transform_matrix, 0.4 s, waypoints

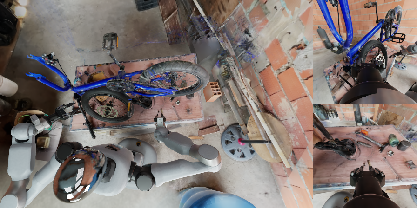R 430 -169 39, 61 20 -77, 31 -95 0, 25. L 257 359 335, 80 -44 -42, -48 -88 0, 49. Camera 165 -231 1269, 27 9 -96, 30 -96 -1
right matrix: 0.728 0.306 0.613 0.430 0.236 -0.952 0.195 -0.169 0.643 0.003 -0.766 0.039; gripper: 0.025
left matrix: 0.366 -0.478 0.798 0.257 -0.196 -0.878 -0.436 0.359 0.910 0.004 -0.415 0.335; gripper: 0.049

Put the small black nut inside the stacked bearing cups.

right matrix: 0.726 0.312 0.613 0.425 0.240 -0.950 0.200 -0.162 0.645 0.002 -0.764 0.040; gripper: 0.026
left gripper: 0.050
